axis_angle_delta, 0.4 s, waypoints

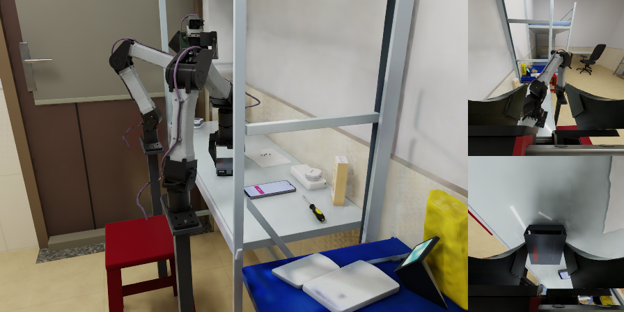R 221 -74 27, 7 22 -97, 95 -32 -1, 74. L 181 65 406, -5 -94 34, -100 7 3, 86. Camera -158 -1241 530, 31 88 -36, 94 -33 0

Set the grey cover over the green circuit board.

right position: 0.0 0.2 -0.6; rotation: -0.96 0.14 -0.25 0.4; gripper: 3.3
left position: 0.0 0.0 0.0; rotation: -0.39 -0.92 0.03 0.1; gripper: 8.7
